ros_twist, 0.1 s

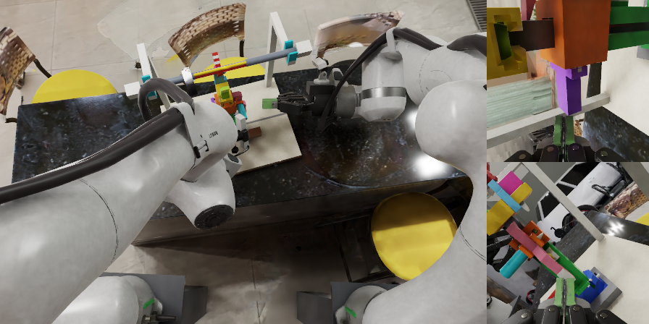R 512 -33 116, -5 100 0, 71 4 -71, 0. L 449 157 180, 83 28 -49, -47 -15 -87, 0. Camera 75 5 917, 32 2 -95, 4 -100 -1

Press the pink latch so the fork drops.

right_twist: {linear: {x: 0.000, y: 0.000, z: 0.000}, angular: {x: 0.00, y: 0.00, z: 0.00}}
right_gripper: {position: 0.000}
left_twist: {linear: {x: -0.003, y: 0.003, z: -0.005}, angular: {x: 0.00, y: 0.00, z: 0.00}}
left_gripper: {position: 0.000}
